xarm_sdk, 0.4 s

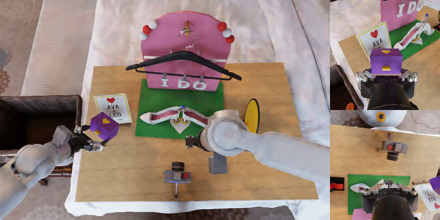R 405 -9 274, 18 26 -95, -21 95 22, 0. L 422 344 202, 58 -28 -76, -47 -88 -4, 92. Camera 167 26 1077, 40 8 -91, 14 -99 -2
right.set_servo_cartesian([404.5, -8.8, 274.1, 167.1, 12.9, -170.7])
right.set_gripper_position(0)
left.set_servo_cartesian([422.0, 344.2, 201.6, -177.3, -40.3, -30.0])
left.set_gripper_position(774)

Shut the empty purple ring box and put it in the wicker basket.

right.set_servo_cartesian([404.5, -8.8, 274.1, 167.1, 12.8, -170.8])
left.set_servo_cartesian([437.6, 412.2, 208.2, -175.7, -35.1, -29.2])
left.set_gripper_position(669)
